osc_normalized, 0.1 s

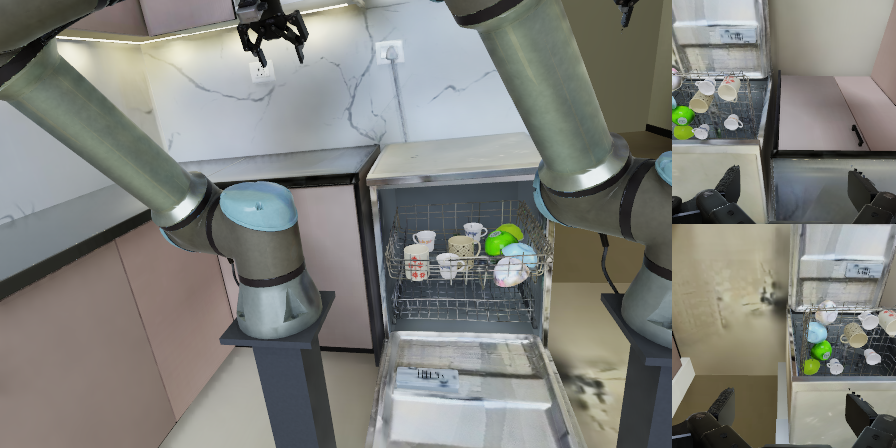R 380 -371 -289, 48 1 -88, 0 100 1, 88. L 377 363 -263, 51 0 -86, 1 100 0, 88. Camera -570 12 -315, 90 26 -33, 23 -96 -13

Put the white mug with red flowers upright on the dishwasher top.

[0.000, 0.000, 0.000, 0.000, 0.000, 0.000, -1.00, 0.015, -0.018, -0.031, 0.000, 0.000, 0.000, -0.09]
